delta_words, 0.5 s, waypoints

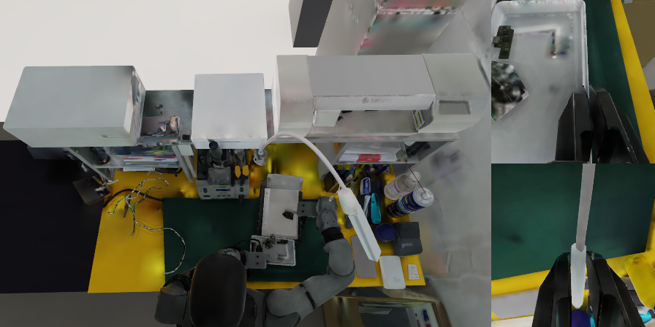R 285 1016 216, 13 99 -1, 21 -2 98, 10. L 82 1043 63, 79 61 -6, -7 -1 -100, 2. Camera 1097, 1 92 39, 100 -1 0

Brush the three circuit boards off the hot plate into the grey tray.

R left 13 down 1 near 45 tipnear 3 close 10 L close 2
